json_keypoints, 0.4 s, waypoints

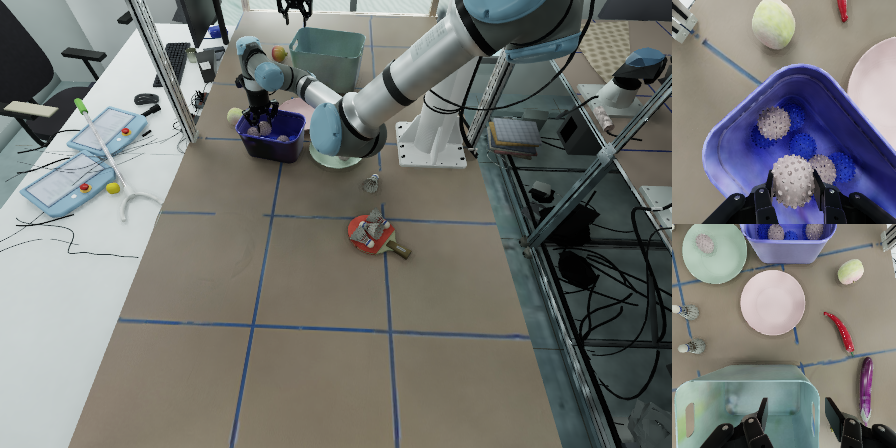R 558 -346 316, 0 -1 -100, 98 -19 0, 70. L 659 70 130, 0 0 -100, -81 -58 0, 47. Camera 369 1119 988, 0 -58 -82, -100 -2 1
{"right": {"points": [558.0, -345.2, 436.3, 513.9, -337.4, 316.1, 602.7, -355.0, 316.5]}, "left": {"points": [658.5, 69.4, 250.3, 631.4, 50.5, 130.2, 685.7, 89.3, 130.4]}}

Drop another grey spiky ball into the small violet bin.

{"right": {"points": [558.0, -345.3, 436.1, 514.1, -337.4, 316.0, 602.5, -354.9, 316.3]}, "left": {"points": [661.5, 70.4, 249.4, 650.7, 62.9, 129.3, 672.8, 78.6, 129.4]}}
